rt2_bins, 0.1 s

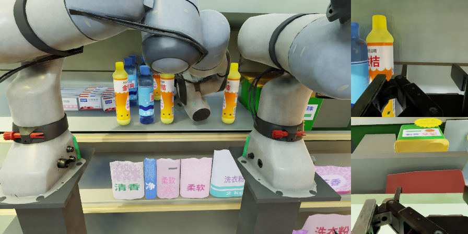R 141 -517 411, 50 -2 -86, 1 100 -1, 88. L 534 -72 142, 96 19 22, 20 -98 0, 67. Camera -533 0 369, 92 -6 -38, -5 -100 2

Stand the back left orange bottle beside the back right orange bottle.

0 128 128 128 128 128 128 0 131 137 128 128 128 141 61
